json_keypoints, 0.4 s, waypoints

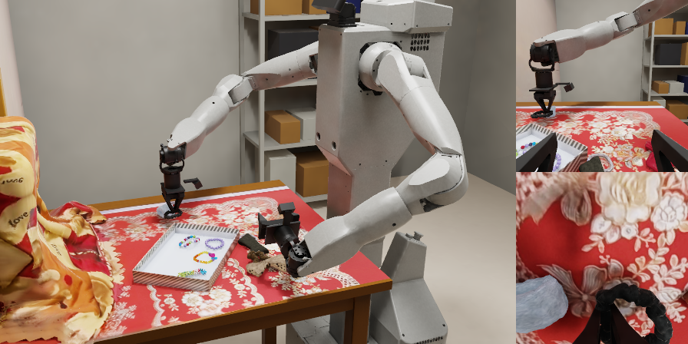R 654 -154 51, 0 0 -100, -3 100 0, 8. L 440 258 174, 0 -97 25, -100 0 0, 75. Camera 1008 1700 875, -32 -88 -34, -94 34 0
{"right": {"points": [653.8, -153.7, 171.2, 653.9, -167.5, 51.2, 653.2, -139.7, 51.2]}, "left": {"points": [439.6, 373.8, 143.6, 392.2, 257.7, 173.8, 486.9, 257.8, 174.2]}}

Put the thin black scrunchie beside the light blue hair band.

{"right": {"points": [653.5, -150.8, 149.2, 652.9, -161.2, 29.2, 652.2, -141.2, 29.2]}, "left": {"points": [439.6, 373.8, 143.6, 392.0, 257.7, 173.8, 487.3, 257.8, 174.2]}}
